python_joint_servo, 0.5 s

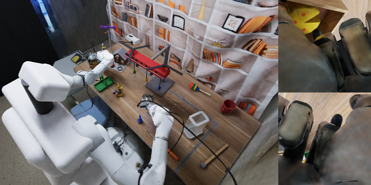R joints -54 -70 -5 -127 -93 49 -19, 457 -133 180, 73 11 -67, 6 -99 -10, 22, tips -41 -145 241, -40 -175 241, -18 -139 143, 9 -133 147, 29 -139 138. L joints 18 1 -23 -51 112 73 -39, 491 598 31, 2 8 -100, -30 95 7, 48, tips -17 146 234, -17 202 233, 1 151 133, 23 148 131, 42 154 122. Camera -56 -562 1185, 42 43 -80, 72 -70 0
right.servo_j([-0.934, -1.213, -0.085, -2.224, -1.620, 0.847, -0.335])
right.gripper.move(0.022)
right.move_thumb(-0.041, -0.145, 0.241)
right.move_index(-0.040, -0.175, 0.241)
right.move_middle(-0.018, -0.139, 0.143)
right.move_ring(0.009, -0.133, 0.147)
right.move_little(0.029, -0.139, 0.138)
left.servo_j([0.321, 0.013, -0.404, -0.884, 1.947, 1.271, -0.688])
left.gripper.move(0.048)
left.move_thumb(-0.017, 0.146, 0.234)
left.move_index(-0.017, 0.202, 0.233)
left.move_middle(0.001, 0.151, 0.133)
left.move_ring(0.023, 0.148, 0.131)
left.move_little(0.042, 0.154, 0.122)

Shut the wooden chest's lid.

right.gripper.move(0.024)
right.move_thumb(-0.041, -0.146, 0.241)
left.servo_j([0.394, -0.005, -0.380, -1.133, 2.248, 1.188, -1.027])
left.gripper.move(0.050)
